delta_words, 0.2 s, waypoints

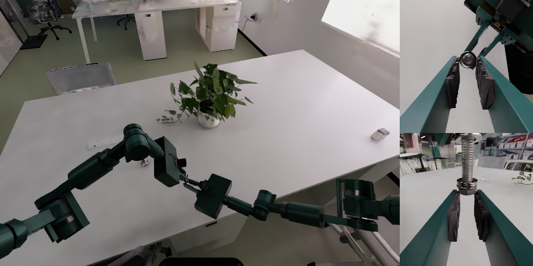R -52 732 367, -87 15 48, 48 1 88, 16. L -71 667 371, 39 92 6, 17 0 -99, 19. Base. Camera 853, 0 75 66, 100 0 0

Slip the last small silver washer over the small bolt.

R left 4 up 2 near 4 ccw 1 close 16 L down 3 tipaway 0 close 5
